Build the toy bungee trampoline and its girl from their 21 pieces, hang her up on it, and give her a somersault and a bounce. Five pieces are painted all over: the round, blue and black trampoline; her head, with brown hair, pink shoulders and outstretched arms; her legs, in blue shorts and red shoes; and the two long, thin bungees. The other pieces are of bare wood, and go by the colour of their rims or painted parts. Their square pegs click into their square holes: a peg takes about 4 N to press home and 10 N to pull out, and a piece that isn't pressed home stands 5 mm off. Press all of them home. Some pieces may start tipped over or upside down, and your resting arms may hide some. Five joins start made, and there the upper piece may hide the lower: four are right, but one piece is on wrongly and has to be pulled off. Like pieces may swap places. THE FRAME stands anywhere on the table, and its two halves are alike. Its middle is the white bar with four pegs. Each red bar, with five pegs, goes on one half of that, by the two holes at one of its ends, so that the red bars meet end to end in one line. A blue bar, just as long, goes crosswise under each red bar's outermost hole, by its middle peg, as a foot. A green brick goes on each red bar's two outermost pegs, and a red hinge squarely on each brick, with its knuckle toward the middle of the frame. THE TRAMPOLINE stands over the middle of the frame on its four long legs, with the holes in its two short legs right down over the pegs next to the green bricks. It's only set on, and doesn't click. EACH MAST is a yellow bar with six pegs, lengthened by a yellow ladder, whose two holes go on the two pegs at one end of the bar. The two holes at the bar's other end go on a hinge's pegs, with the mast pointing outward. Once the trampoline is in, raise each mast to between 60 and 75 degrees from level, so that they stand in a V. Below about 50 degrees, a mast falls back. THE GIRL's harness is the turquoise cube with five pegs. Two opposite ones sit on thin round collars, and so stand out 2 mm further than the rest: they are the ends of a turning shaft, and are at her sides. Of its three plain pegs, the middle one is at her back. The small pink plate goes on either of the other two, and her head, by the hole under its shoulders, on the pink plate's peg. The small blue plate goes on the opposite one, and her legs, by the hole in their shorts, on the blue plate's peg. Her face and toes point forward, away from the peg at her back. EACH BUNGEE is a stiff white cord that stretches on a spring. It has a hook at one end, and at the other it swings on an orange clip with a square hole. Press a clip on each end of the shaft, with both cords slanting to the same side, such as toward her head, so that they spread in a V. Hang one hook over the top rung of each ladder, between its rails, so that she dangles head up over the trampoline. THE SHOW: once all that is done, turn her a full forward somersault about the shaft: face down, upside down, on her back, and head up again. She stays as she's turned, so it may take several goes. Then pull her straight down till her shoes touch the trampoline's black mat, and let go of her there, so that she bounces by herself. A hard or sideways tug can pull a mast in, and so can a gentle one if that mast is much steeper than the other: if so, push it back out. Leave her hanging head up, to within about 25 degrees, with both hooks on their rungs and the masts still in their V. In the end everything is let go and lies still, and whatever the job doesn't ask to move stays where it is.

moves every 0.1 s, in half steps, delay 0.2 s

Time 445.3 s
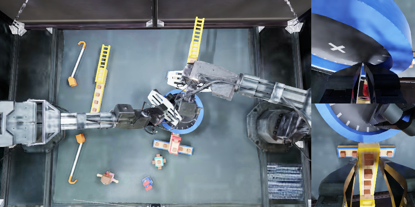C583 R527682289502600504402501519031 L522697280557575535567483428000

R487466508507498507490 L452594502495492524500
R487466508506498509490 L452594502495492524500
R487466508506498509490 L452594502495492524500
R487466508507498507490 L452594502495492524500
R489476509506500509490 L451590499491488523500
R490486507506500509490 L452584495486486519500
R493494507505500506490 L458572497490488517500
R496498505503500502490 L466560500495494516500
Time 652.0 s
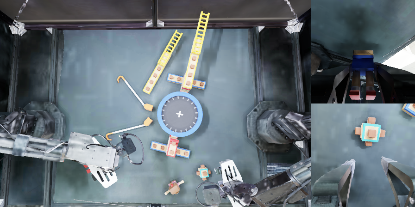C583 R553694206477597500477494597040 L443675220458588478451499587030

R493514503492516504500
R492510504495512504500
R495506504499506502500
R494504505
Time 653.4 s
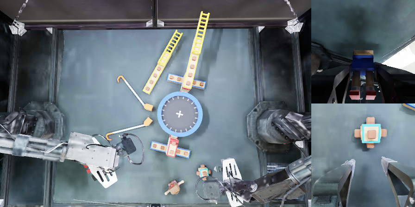C583 R553697206475597498487499599040 L443675220458588478451499587030

hold
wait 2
R490516503
R485528504497502500500
R484534505
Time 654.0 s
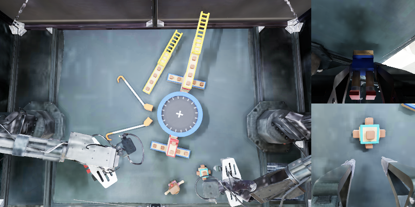C583 R552698207475597498487499599040 L443675220458588478451499587030

R490524503
R496520502
R497520500
R496520502
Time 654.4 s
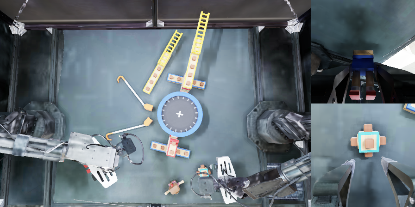C583 R550702207475597497489500599040 L443675220458588478451499587030

R496518502
R499518502
R499518502
R499518502
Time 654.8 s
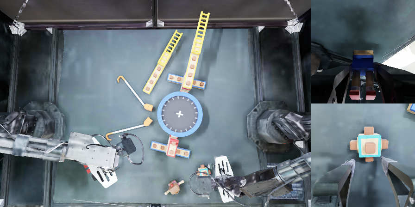C583 R549705207475597497488500599040 L443675220458588478451499587030

R499512502
R500506503
R502504504
R502502501
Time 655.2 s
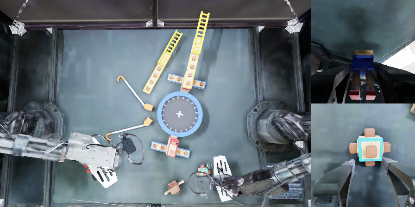C583 R548708207475597497488500599040 L443675220458588478451499587030

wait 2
R502500501500500500460
R502500501500500500460
R502500501500500500474
R502500501500500500488
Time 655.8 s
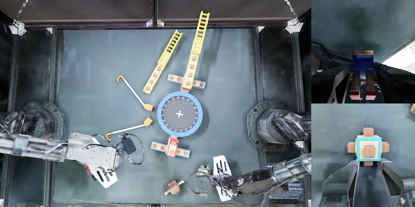C583 R548708207475597497488500599019 L443675220458588478451499587030

R502500501500500500488
R502500501500500500488
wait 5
L503498492493490510490
L503494482486480519490
L510490480482470524490
L512488477481468523490
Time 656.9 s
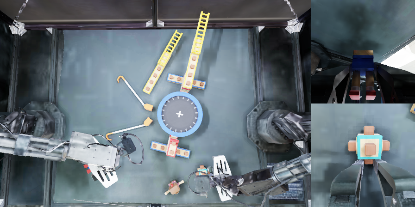C583 R548708207475597497488500599012 L443675219456586475449499586030

L515486479480470525490
L518484479480470525490
L521484481478470526490
L526482482480470525490
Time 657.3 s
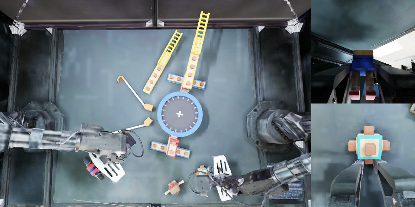C583 R548708207475597497488500599012 L444674216450577460435498576030

R485474497499510502490 L528480486478472524490
R472448494498518503490 L528478488479474522490
R465440490496518505490 L521482491484480515490
R448438487494526508490 L525480493483478517490
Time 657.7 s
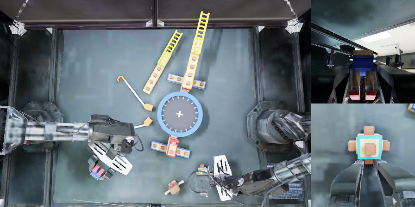C583 R548706208475597499491499600012 L448672213448561440422494562030

R436438486491536509490 L532478494479476522490
R428440487491542509490 L538474498475472524490
R425444490493542507490 L543472502474470523490
R428448494494542508490 L545472506474472523490
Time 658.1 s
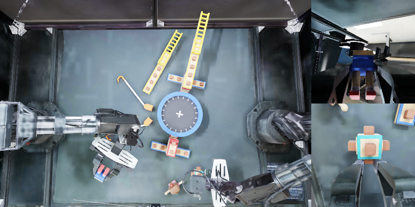C583 R541697206473596501510502599012 L452670212450548427415490552030

R426448496493542510490 L547472510474472523490
R430450498493540510490 L549470514474472523490
R430450501493540510490 L551470518472472522490
R432450505493540510490 L552470523470472520490
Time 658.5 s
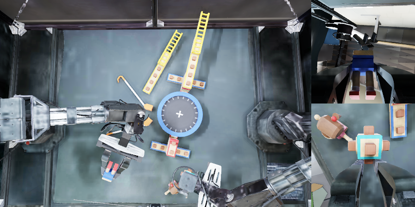C583 R530689206470595505536507593012 L460666213459529414409483538030

R432450505492542511490 L553468529470472520490
R434450509492542511490 L554468534469472519490
R434450509493540513490 L555470540469472519490
R436450513493540513490 L555472547467472518490
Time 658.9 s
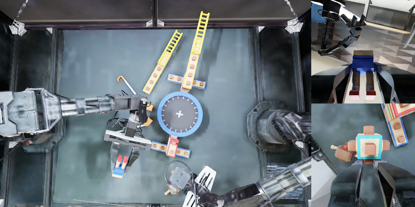C583 R519681207467594509559513580012 L469663217472509405406476525030

R438452517493540513490 L555472550468472516490
R439452520493540513490 L554474559467472515490
R439450523492540514490 L553474563467472515490
R441452524492540514490 L549476568465472514490
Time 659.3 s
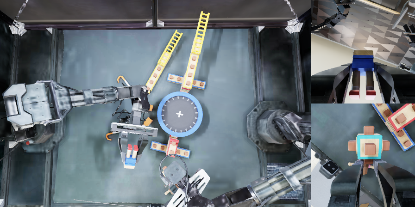C583 R510675209465593514577520561012 L478660225488489401407468515030

R444454526492540514490 L549478572466472513490
R447452528492540514490 L548480574466472510490
R449454530492540514490 L541482572466472510490
R462464522495526511490 L526484549476480505490
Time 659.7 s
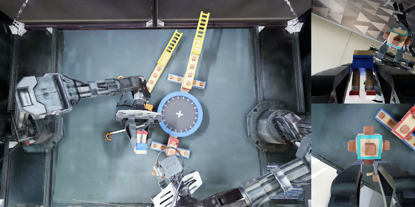C583 R502668213463591518588528538012 L487658237507470405408460506030

R465466524496524509490 L512486524489490502490
R464464526495526511490 L503490507
R466466527496524512490 L499492502
R472470529497520510490 L499492502
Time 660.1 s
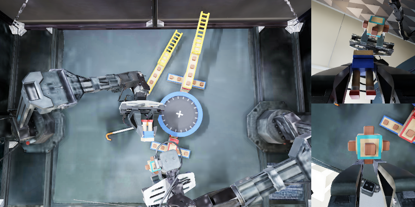C583 R496664217463590522592533520012 L491656244518460410409458501030

R477474525499516509490 L499492502
R481476523498514506490 L499492502
R481478519498510506490 L499492502
R481478519500508507490 L500494500
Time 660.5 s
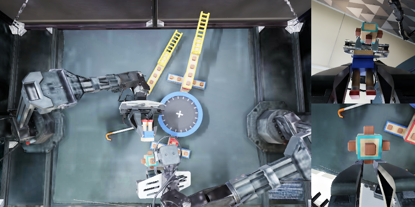C583 R493661222462589525593537508012 L491656244518460410409458501030

R483478517499508509490 L498496499
R484480518500508507490 L498496499
R484480518500508507490
R486482512499506504490 L498496499
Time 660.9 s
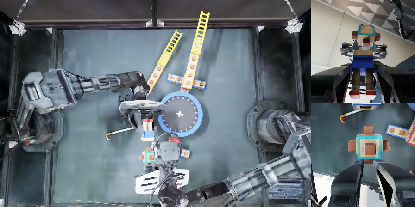C583 R491660224462589526592538503012 L492656245519459411410457501030

R490484507 L498496499
R492484504
R493486503 L500496500
R492486501 L500496500
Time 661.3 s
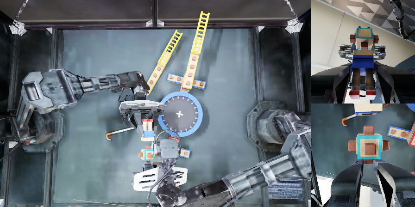C583 R490659226462589527592539500012 L491656245519459411410457501030

R492486501 L500496500
R492488501 L500496500
R493486503 L500496500
R492486501
R492486501
R493486503
R493486503
R492486501
R492486501
R493486503
R493486503
R492486501
R493486503
R493486503
R492486501
R492486501
R493486503
R493486503
R493486503
R493486503
R492486501
R493488503
R495492504
R496494505
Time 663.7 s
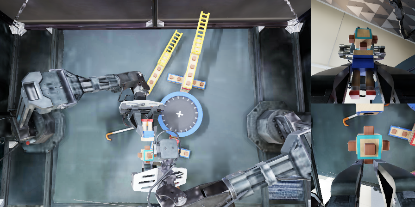C583 R490658226462589526592540499012 L491656245518459411410457501030

R496494502
R496494502
R497496500
hold
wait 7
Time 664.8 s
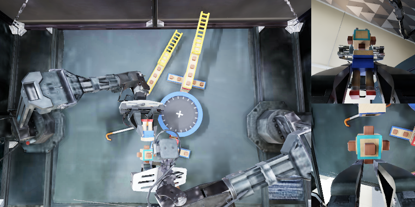C583 R489657226461588527591540499012 L491656245518459411410457501030

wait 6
R505500506502498501490
R508500513502496501490 L498500499
R508502513
R507492515
R505494514
R506494512
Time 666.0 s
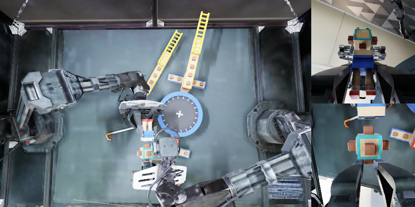C583 R490658227461588527591540500012 L491655245518459411409458501030

R506494512
R507494510
R506492509 L500502497
R506492509 L500502497
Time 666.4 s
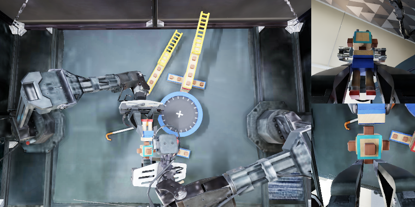C583 R490658229461588527591540501012 L491655245518459411409458501030

R505492511 L500502497500502500490
R505494514502502501490 L500502497
R505492514 L500504497
R505492514 L500504497
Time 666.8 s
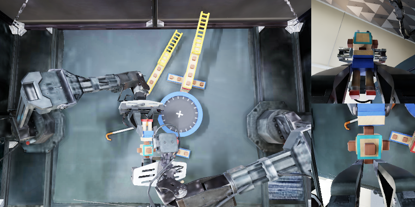C583 R490658229461588527591540501012 L491655245518459411409458501030

R506492512 L501502496
R505492511 L501502496
R503494510 L500504493
R501494508 L500504493
R501496508 L500504493
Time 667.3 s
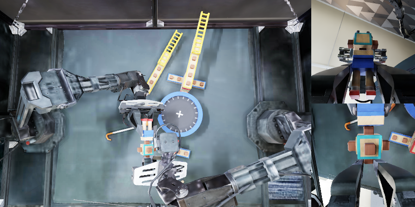C583 R490658230460588527591541501012 L491655245519458411409458501030

R501496508 L500504493
R500496507 L499504492
R500498507 L500502493
R500498507 L500502493
R500498507 L500502493
R500498507 L500502493
R500498507 L500502493
R500498507 L500502493
R500498507 L500502493
R500498507 L499504492
R500498507 L499504494
R500498507 L499502494
R500498507 L499502494
R500498510497500500490 L499502494
R502496514494498498490 L500500493
R501498518 L500500490500502500490
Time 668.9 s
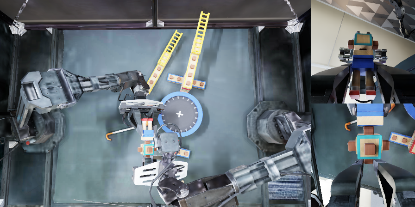C583 R490657230460588527591541501012 L491655245519458411409458501030

R499500522500502500490 L497500488500504500490
R496500522 L498504486
R492500524505502504490 L499506487
R492498524 L498508486500504503490
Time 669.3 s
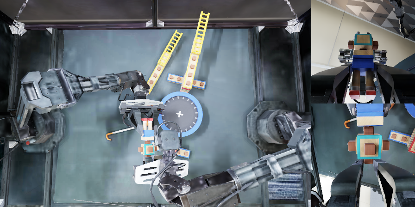C583 R491657230460588524591541501012 L492655245519458411409458500030

R493496517 L497510488502504504490
R497496515 L495510489
R497494515503504500490 L494510488502506504490
R501494513501504498490 L495508489500504503490
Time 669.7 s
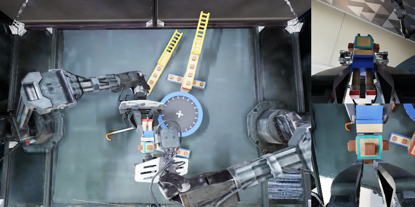C583 R490657231460588525591541502012 L491655245518458411409458501030

R502496511 L494506491
R502500511 L496504492
R503500510 L497502493499502502490
R500502510 L499504494
R497502510502502501490 L500504493
R493500513 L499506492
R491498513 L499508492500504503490
R491496513 L495510489
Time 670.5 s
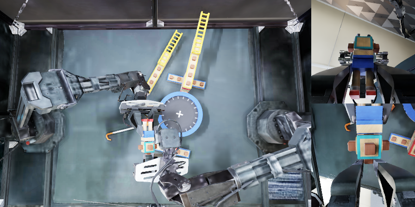C583 R491657232460588525591541502012 L492655245518458411409458501030

R491494513 L494512488502506504490
R495494511 L494510488502506504490
R499494509 L494510488502506504490
R501498508500502500490 L494508491500504503490
R505500506 L496506492
R503500507 L497504493499502502490
R503504507 L499504494
R499502504498500499490 L498504496
R498502503 L497506500500502503490
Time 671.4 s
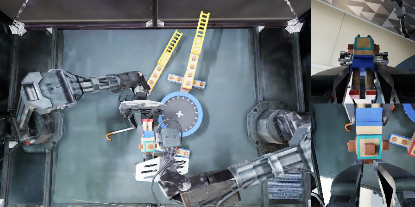C583 R491657232459588525591542501012 L492655244518458411409458501030

R496502505 L497506498
R498502503 L497506498
R498502503 L497506498
R496502505 L497506498
R496502505 L497506498
R496502505 L498506499
R496500505 L498506499
R496502505 L497506498
R496500505 L497506498
R496502505 L498506499
R496500505 L498506499
R496502505 L497506498
R496500505 L497506498
R496502505 L498506499
R496502505 L497506498
R496502505 L497506498
R496502505 L498506499
R496502505 L498506499
R493498530506506499490 L494508488500506503490
R492494556510510500490 L490512476502510504490
R489492569514512501490 L490514466505512504490
R488490585517516500490 L487518456506516505490
R484488600519518501490 L484520444506520505490
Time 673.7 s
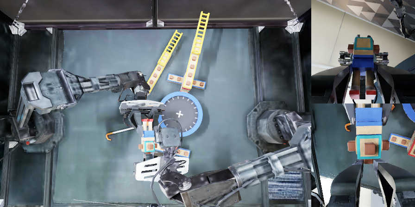C583 R491657232460588525591541501013 L492655245518458411409459501030

R482486613520520502490 L482522430508524506490
R484486607519518504490 L482522430507524507490
R485488603518518503490 L483520431507522507490
R485486603518518503490 L486520428505522506490
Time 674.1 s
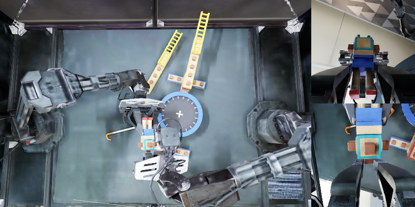C583 R491657234460587528591541502013 L491655246518458411409459501030

R486486601516518502490 L486520428505522506490
R489490576512514501490 L488518442504518505490
R492494559507512500490 L491514454504514505490
R494494545504510501490 L494512461502510504490
R494494545504510501490 L494512461502512504490
R494496535502508501490 L495512466502510504490
R497498525500506500490 L496510472500508503490
R498498520498506499490 L498508476500506503490
R497498515496504499490 L497508480
R497498510 L499508484500504503490
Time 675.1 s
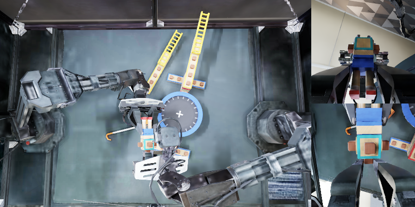C583 R490657234460587528591541502012 L491655246518458411409459501030

R498498506 L500506490499502502490
R500500503496502499490 L500504493
R501500496 L501504496498500503490
L501504496
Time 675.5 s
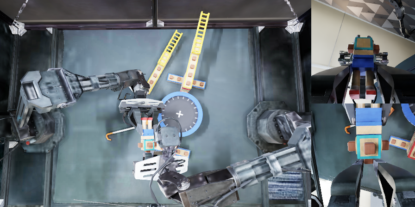C583 R491657233460588527591541501012 L491655246518459411409459501030

L501504496
L500504497
L500504497
L500504497
L500504497
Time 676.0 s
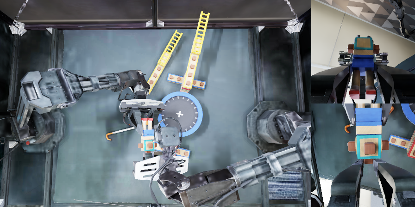C583 R491657233461588526591541501012 L491655245518459411409459501030

L500504497
L501504498
L500504500
L500506500
L500506500
L500506500
L500506500
L500506500
L500504500
L500504500
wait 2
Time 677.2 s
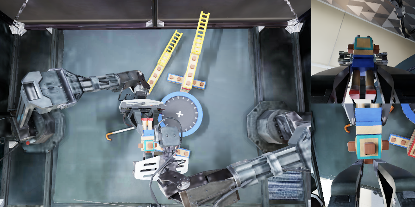C583 R491657233461588525591541500012 L492655245518458411409458501030

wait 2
R500502500500498500514
R500502500500498500514
R500502500500500500511
R502502497 L499496502
R502502497 L499496502
R502502497 L500496500
